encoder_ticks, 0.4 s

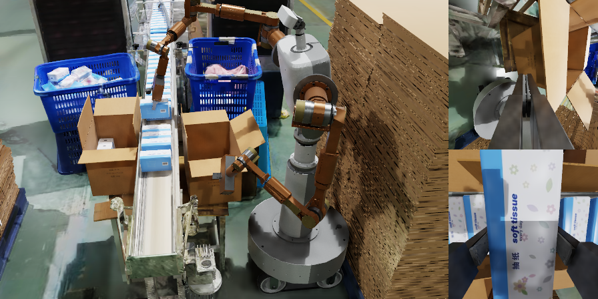R joints 16 60 -3 -77 83 77 64, 609 -228 510, 27 -6 -96, 0 -100 7, 55. L joints 72 94 -67 -115 -29 80 -42, 317 145 312, 17 -65 -74, -11 -76 64, 0. Camera 458 1622 1490, -9 -82 -56, -99 10 0
2235,2733,2011,1170,2989,2930,2778,55,2870,3120,1289,738,1714,2954,1566,0

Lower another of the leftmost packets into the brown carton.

2241,2723,2009,1130,2994,2932,2805,14,2879,3118,1292,737,1718,2950,1571,0
